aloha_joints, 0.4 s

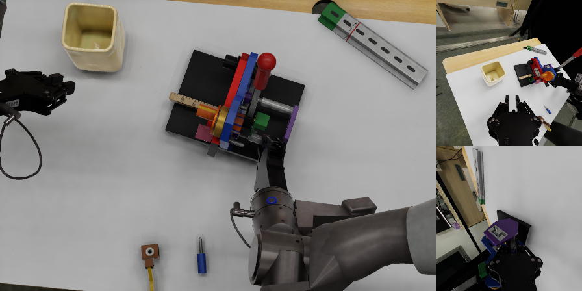R joints 65 25 -126 -106 -110 -48 63, 368 -58 66, 71 11 -69, -70 17 -69, 12. L joints -5 76 31 -111 -80 31 -8, 403 242 172, 45 -55 -70, -46 -82 34, 18. Camera 149 -7 1087, 20 2 -98, 10 -99 0
[-0.084, 1.331, 0.547, -1.930, -1.398, 0.541, -0.147, 0.26, 1.132, 0.430, -2.197, -1.858, -1.915, -0.838, 1.104, 0.17]

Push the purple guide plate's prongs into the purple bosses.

[-0.084, 1.331, 0.547, -1.930, -1.398, 0.541, -0.147, 0.28, 1.130, 0.420, -2.193, -1.852, -1.914, -0.831, 1.102, 0.00]
